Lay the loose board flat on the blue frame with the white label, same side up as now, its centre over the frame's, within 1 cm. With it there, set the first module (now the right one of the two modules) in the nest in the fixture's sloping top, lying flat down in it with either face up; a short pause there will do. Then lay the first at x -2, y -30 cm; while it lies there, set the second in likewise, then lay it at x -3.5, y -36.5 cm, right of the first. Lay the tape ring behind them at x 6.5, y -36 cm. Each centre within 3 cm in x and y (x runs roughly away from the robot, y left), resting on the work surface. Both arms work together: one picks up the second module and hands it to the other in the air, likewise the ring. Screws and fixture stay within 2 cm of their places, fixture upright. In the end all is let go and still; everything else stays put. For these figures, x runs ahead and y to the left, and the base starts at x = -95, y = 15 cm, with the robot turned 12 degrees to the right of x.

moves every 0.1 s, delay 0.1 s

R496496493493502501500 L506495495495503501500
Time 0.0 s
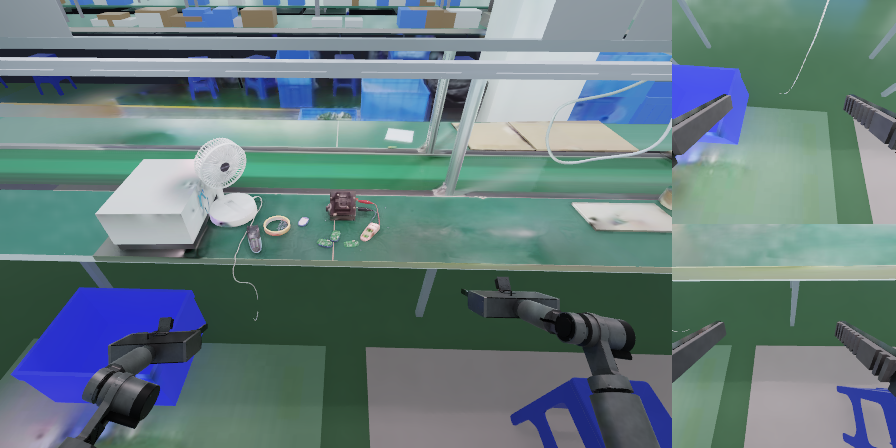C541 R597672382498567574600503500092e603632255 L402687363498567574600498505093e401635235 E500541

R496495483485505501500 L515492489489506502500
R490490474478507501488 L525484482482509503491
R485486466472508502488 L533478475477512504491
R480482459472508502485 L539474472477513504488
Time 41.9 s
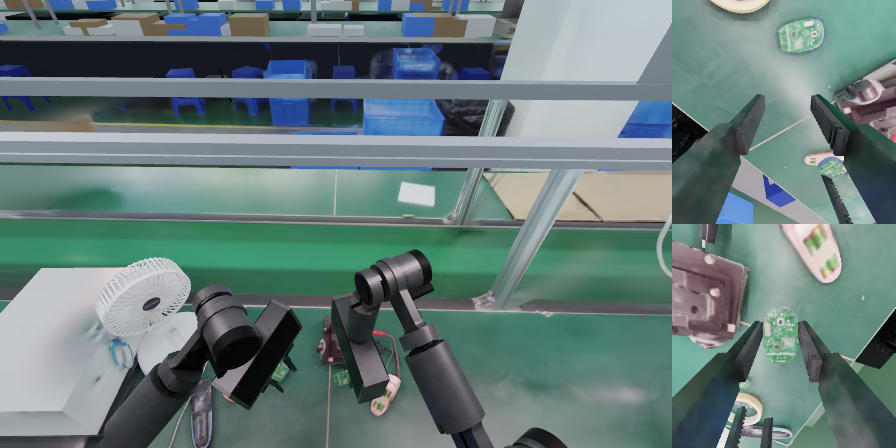C541 R508665325496600507536508407029e551615271 L475665323519598511554480582037e422628271 E500541

R496496514508472492490 L474501509512528507500
R496496513508472492490 L472502508512528507500e466501499
R495497513508471492490 L473501509512528507500e467501496
R495497514508472491490 L474501508511527507494
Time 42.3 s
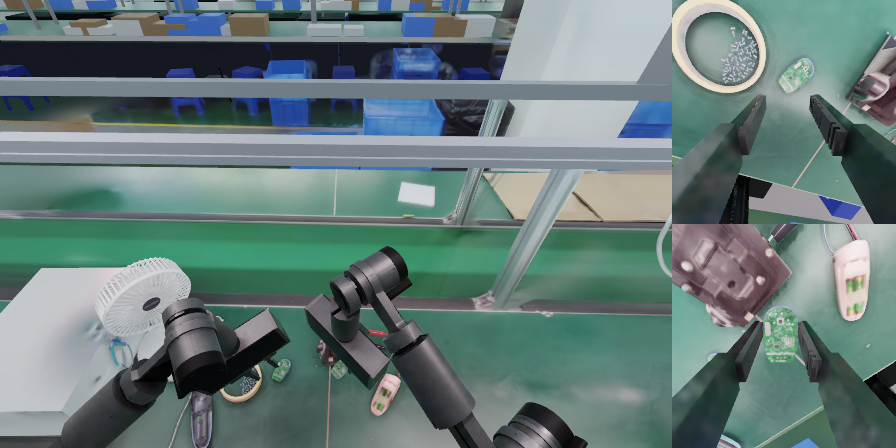C541 R505664331502598519574511433029e552614275 L464665327516596523586475545036e406628273 E500541

R495497514508472491490 L473502508512527507494
R494497513507472492490 L473502508512528507495
R495497513507472492490 L473501508512528508500e463496488
R497499515507475493490 L473501509512527508500e465496483
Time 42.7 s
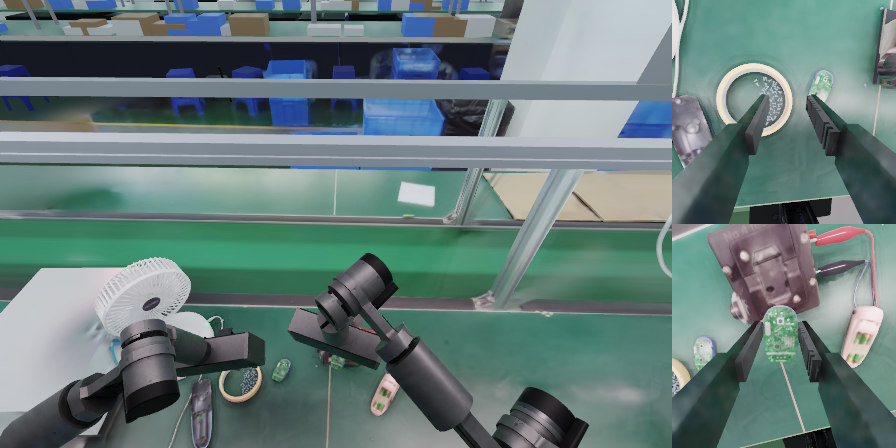C541 R503663337504595532596505473029e555614278 L453666331517593533598482499030e386625272 E500541

R499502516506478494490 L474502507511527507500
R502504514504488496490 L475504507511525506500
R504506512502497499490 L477506507510523506500e464487483
R503506509 L484510504506514505500e482495484
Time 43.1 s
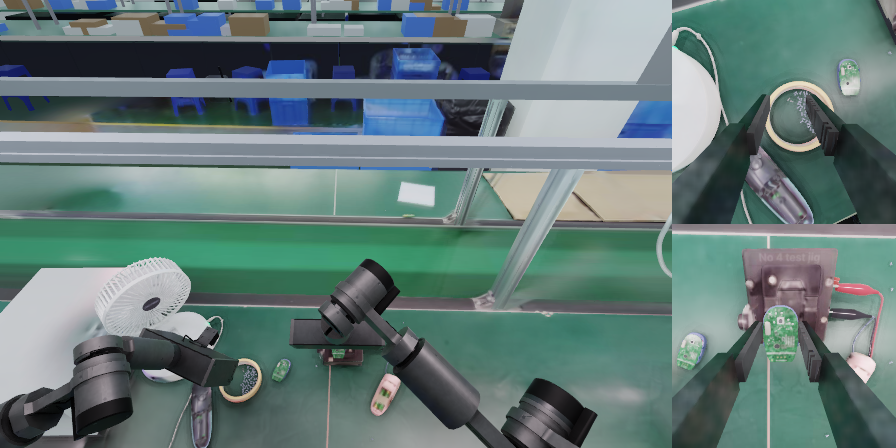C541 R502664343501592540600499499029e559615280 L442667334523588541590496457030e370620266 E500541

R503504507 L493512502502506502500
R502502503 L496510501501503501500
L498507501e503505491
L499504501e504505493
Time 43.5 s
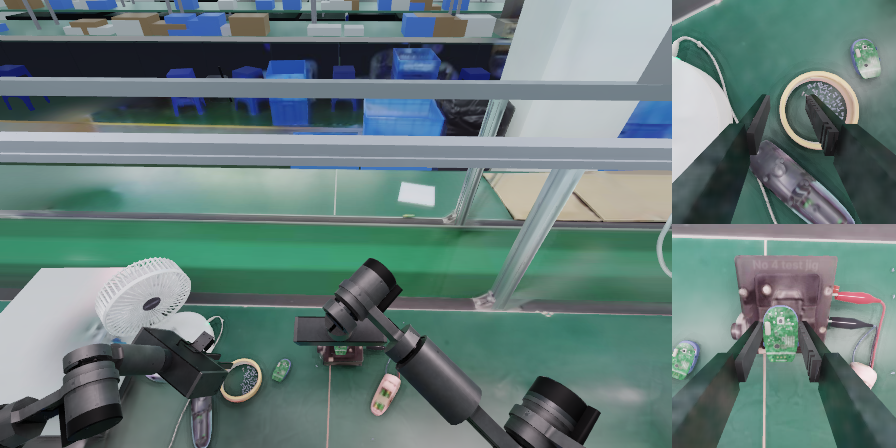C541 R503665345502591540600499499029e560615281 L440671335525587542585500448030e365619261 E500541

hold
hold
hold
R501500504
R503501507
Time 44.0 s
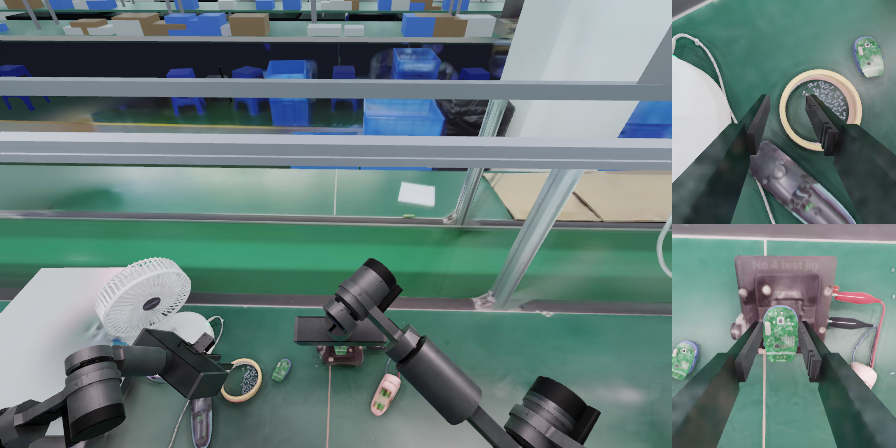C541 R503666346501592540600499499029e560615281 L440671335525587542586500448030e366621260 E500541

R503501506
R502500504
R501500502
hold
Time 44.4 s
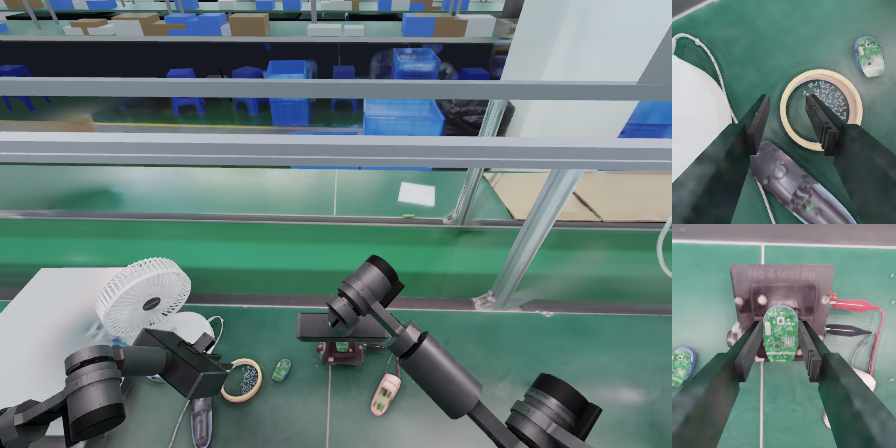C541 R504666348501592540600499499029e561615282 L440671335525587542586500448030e366621260 E500541

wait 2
R501500502
R502501504
R501502503
R500502501
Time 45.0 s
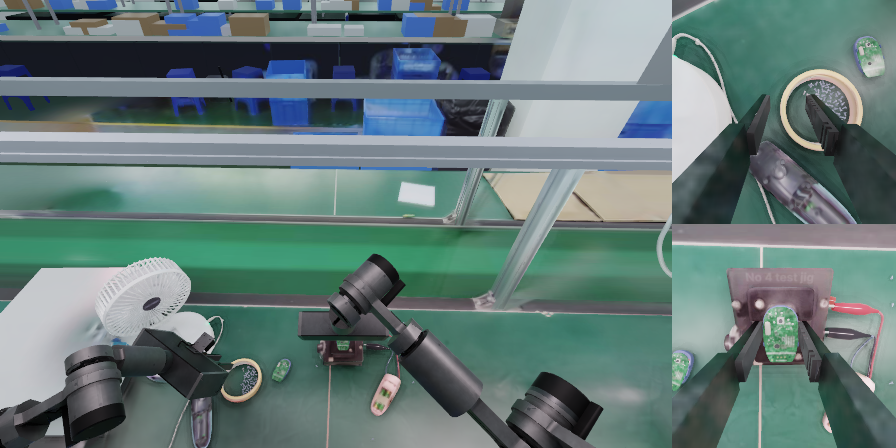C541 R505666349501592540600499499029e561615282 L440671335525587542586500448030e366621260 E500541

R500502501
R500502501
hold
hold
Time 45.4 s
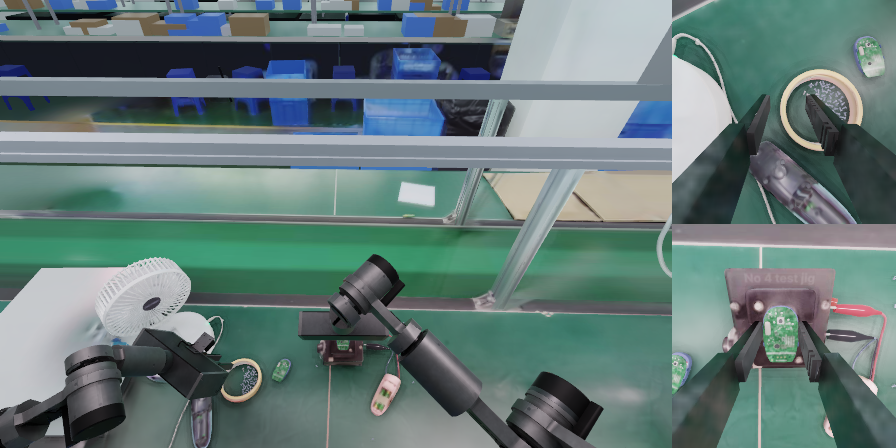C541 R505667349501591540600499499029e561615282 L440671335525587542586500448030e366621260 E500541

hold
hold
R500500500500500500514 L500508500
R500500500500500500510 L500517500
R499498495 L500519500
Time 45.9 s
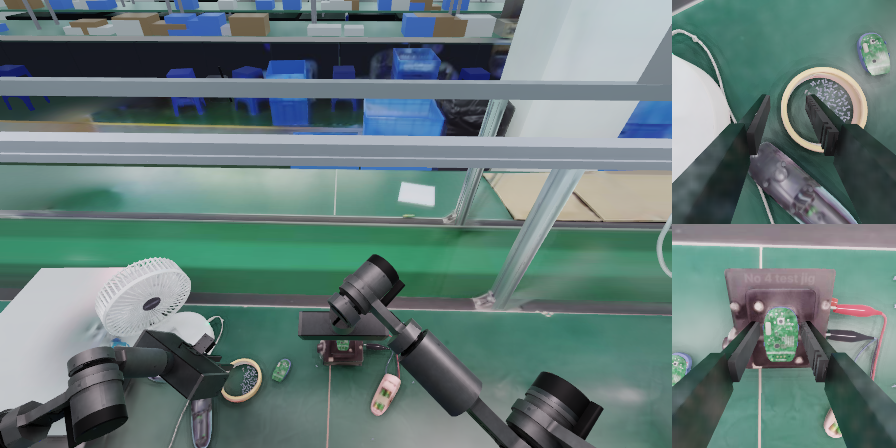C541 R505667349501591540600499499037e561615282 L439674335525587542586500448030e366621259 E500541

R498497490 L500518501
R499499492 L500513501
R500502496 L500508500
R501503500 L499506500e504504493
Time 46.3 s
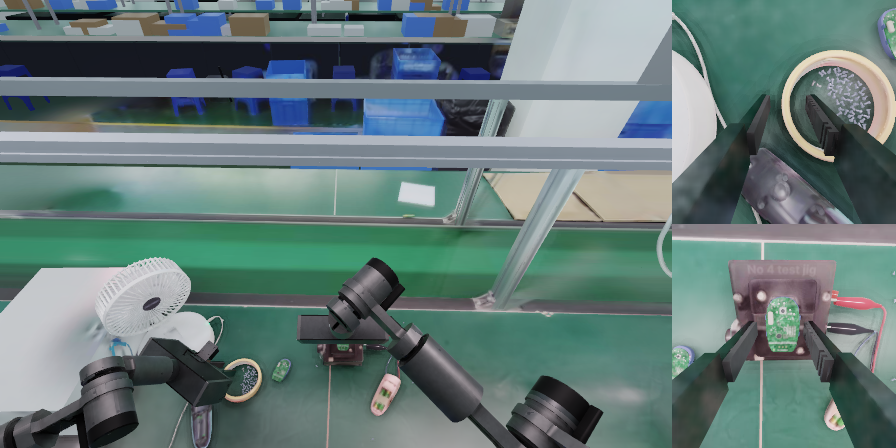C541 R504667347501591540600499500039e561615281 L439681336525587542586500448030e367622257 E500541

R501502503 L499505500e504504494
R501501502 L501502500500500499471
L501499500500500500471
L500500500500500500482
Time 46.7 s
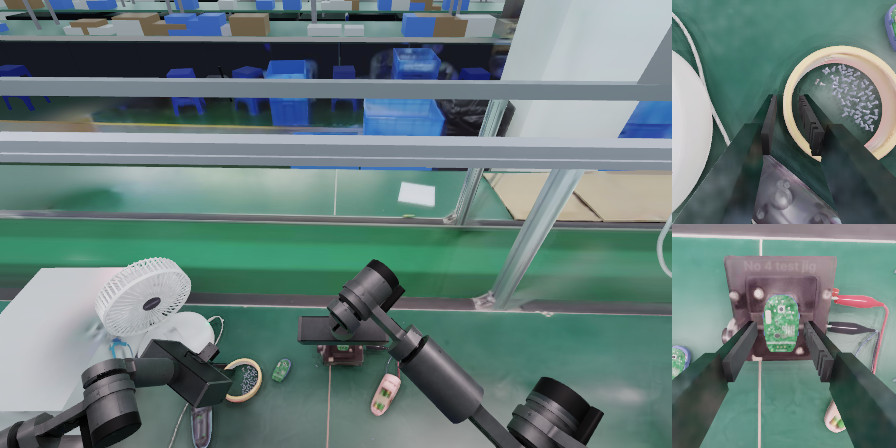C541 R505668347501591540600499499039e561616281 L439682336525587542586500448013e368623255 E500541

L500500500500500500494
L500500500500500500494
L500499500500500500494
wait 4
R500501502
R501502503
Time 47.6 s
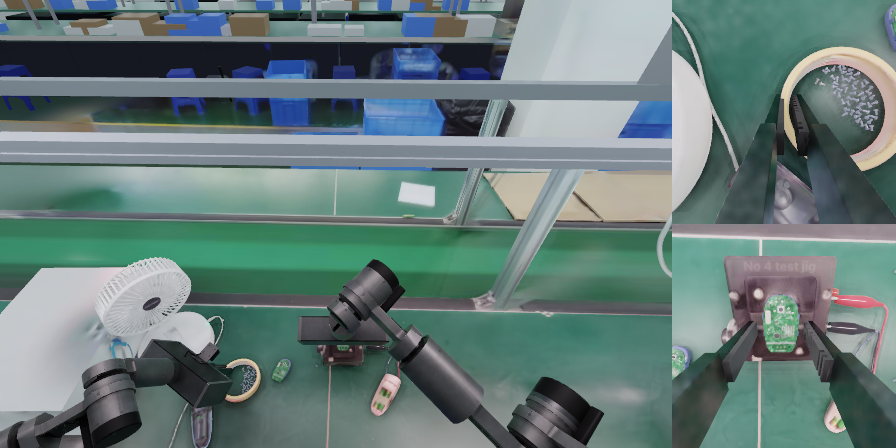C541 R505668347501591540600499499039e561616281 L439682336525587542586500448007e368623255 E500541

R501501501500500500480
R500500500500500500480
R500500500500500500490
R500500501500500500491
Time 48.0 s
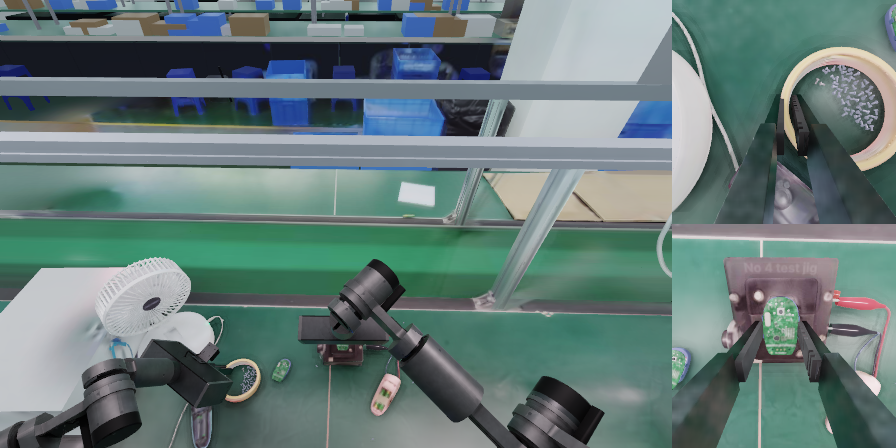C541 R505668348501591540600499499029e561616281 L439682336525587542586500448007e368623255 E500541

R500500500500500500491
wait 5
R501491497
R502483494
R520488492496498499490 L500490500
R538495491492496499490 L500480500
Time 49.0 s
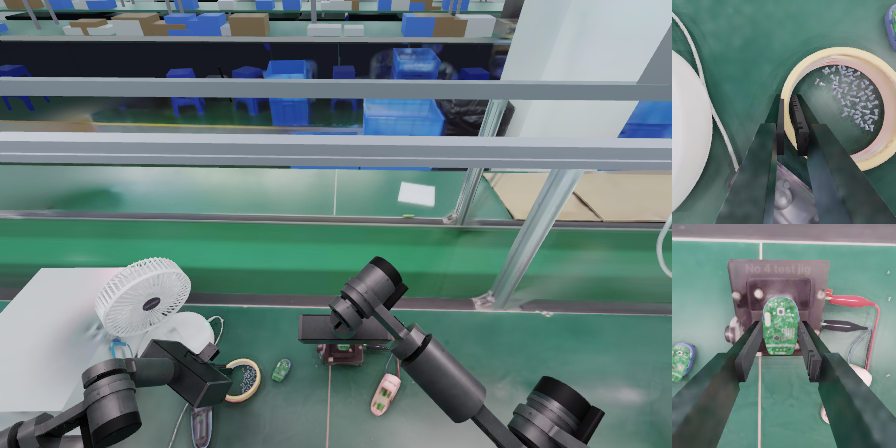C541 R507665346501592539600499500029e563616282 L439682335525587542586500448007e368623256 E500541

R551500491490496500490 L507469500500503500494
R560505491489496500490 L514463499500506500495
R562506491489496499490 L534475498500515500494
R562505491489496499490 L553489496500523500495
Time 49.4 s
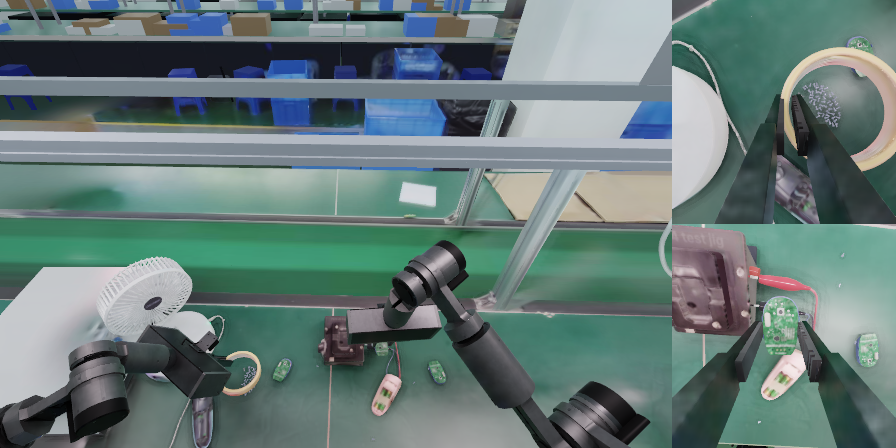C541 R529665342500597525600498508029e578620284 L444670335528588539581500441007e370621263 E500541

R563505492489496499490 L561494496500526499495e534504527
R563505491489496499490 L565495496501527499495e542505526
R558509491490496500490 L566497494500527499495
R555514492491496500490 L565497495500528500495
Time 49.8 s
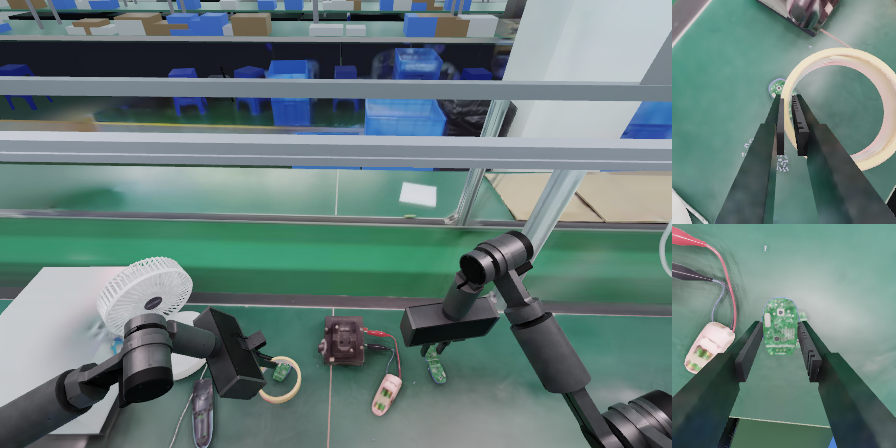C541 R556668339500600509599499516029e595621285 L471668333542587525551500414007e383621276 E500541

R541520494494498499490e522504489 L563495496500527500495e553495526
R529524495497500499490e514506486 L563495496500526499495e559495520
R518521496 L553497495500521499495
R512517497 L542496497500517500495
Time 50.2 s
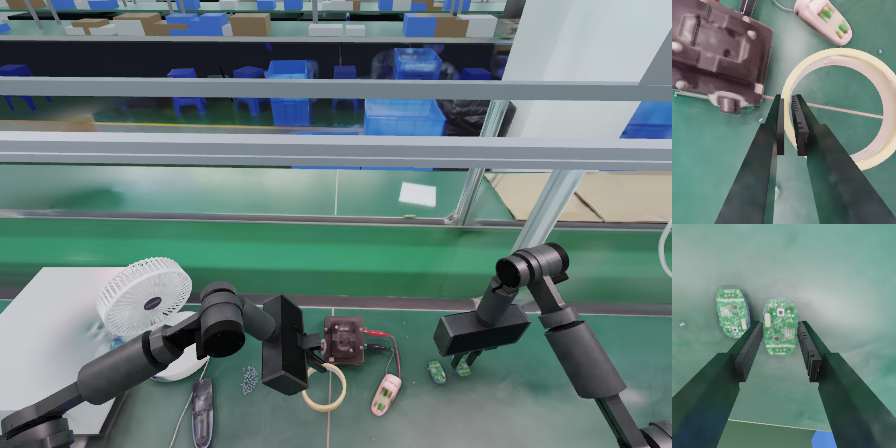C540 R572676336501600501598499519029e605623281 L497668331548587506512500401007e404618287 E500541

R507512498 L529497498500512500495e534495504
R505508499 L521496498500508499495e529500496
R503505500 L514499497499505500495
R502504499 L509499499500503500495
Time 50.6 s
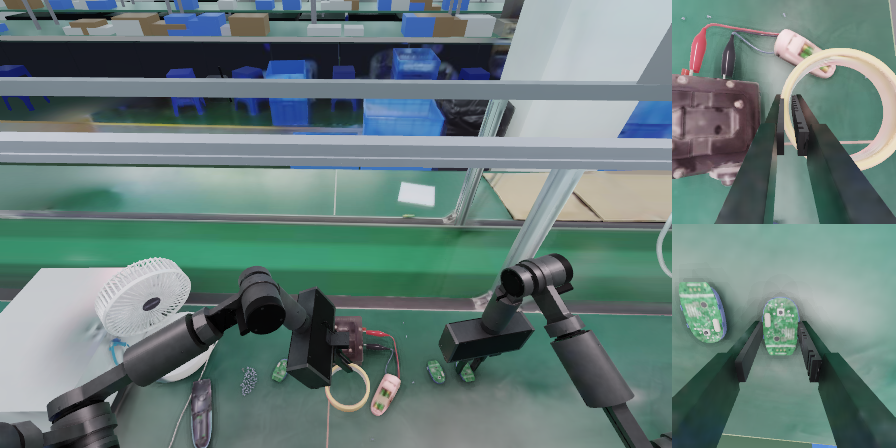C540 R575681336501600501598499518029e607624278 L509667330549587498495501400007e416616291 E500541

R501502499 L505499500
Le505502496
Le504502496
hold
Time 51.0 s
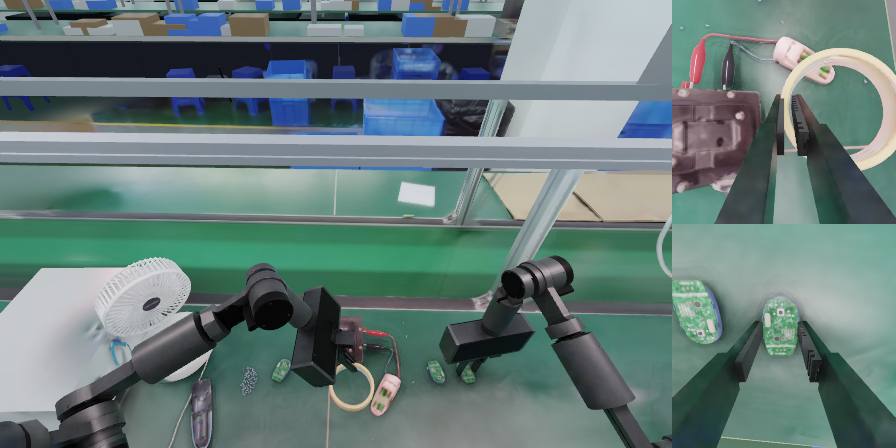C540 R575682336501600501598499518029e608625278 L511667330549587498493501400007e419615291 E500541

hold
hold
R500499500500500500514
R500499500500500500513
